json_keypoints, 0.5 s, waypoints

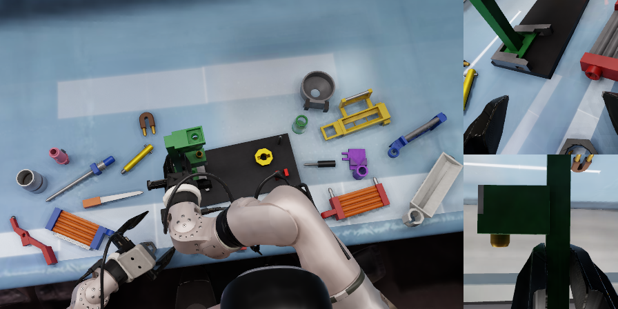R 321 116 150, 86 11 -50, -12 99 0, 16. L 200 175 37, 62 -62 -48, -78 -55 -30, 83. Camera 86 37 952, 28 -3 -96, -10 -100 0
{"right": {"points": [218.1, 103.3, 209.1, 323.7, 98.5, 149.5, 319.2, 134.1, 149.5]}, "left": {"points": [125.8, 249.3, 94.5, 160.0, 146.8, 21.3, 240.2, 202.8, 52.1]}}

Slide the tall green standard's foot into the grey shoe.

{"right": {"points": [218.6, 102.6, 208.6, 325.1, 91.0, 149.0, 318.6, 141.4, 149.2]}, "left": {"points": [125.7, 249.3, 94.6, 159.4, 146.5, 21.3, 240.4, 203.0, 52.3]}}
